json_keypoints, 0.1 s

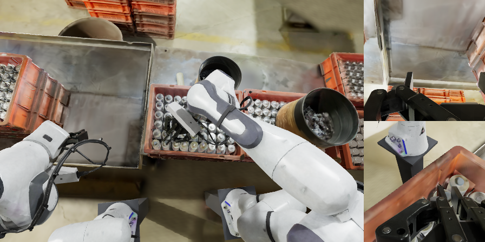R 310 33 254, -48 62 -63, 80 61 -1, 14. L 349 361 360, 48 1 -88, 1 100 2, 88. Camera 169 27 1027, 27 -8 -96, -10 -99 5
{"right": {"points": [366.9, -41.3, 329.9, 296.1, 22.1, 254.6, 323.3, 42.9, 254.3]}, "left": {"points": [290.8, 359.8, 465.1, 349.0, 415.1, 361.0, 348.3, 307.5, 359.0]}}

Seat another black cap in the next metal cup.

{"right": {"points": [361.1, -39.6, 326.9, 298.4, 29.2, 250.5, 314.7, 41.0, 250.4]}, "left": {"points": [290.8, 359.7, 465.1, 349.0, 415.5, 361.0, 348.3, 307.1, 359.0]}}
